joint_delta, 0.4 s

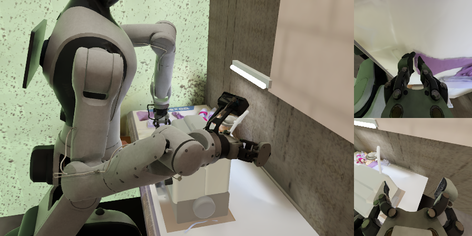R joints -95 -69 150 -119 -13 -47 74, 355 -450 353, 90 36 -26, 38 -93 1, 121. L joints 165 111 -63 -104 175 -7 -33, 291 295 19, -1 -4 -100, 98 -22 0, 6. Camera 2 -1020 713, 25 88 -41, 96 -27 0

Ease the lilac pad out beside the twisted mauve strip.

L500500500500500500500514
